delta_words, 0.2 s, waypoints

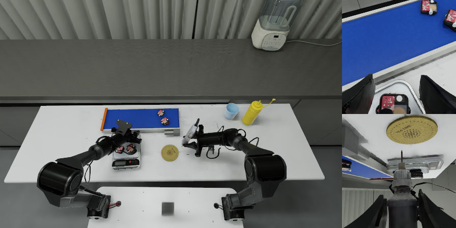R 70 804 396, -84 52 17, -19 0 -98, 33. L -200 833 469, 28 67 69, 91 4 -41, 49. Camera 933, 0 82 57, 100 0 0

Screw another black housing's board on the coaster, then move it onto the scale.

R right 0 tipaway 0 close 25 L right 27 up 8 away 29 tipright 1 open 1
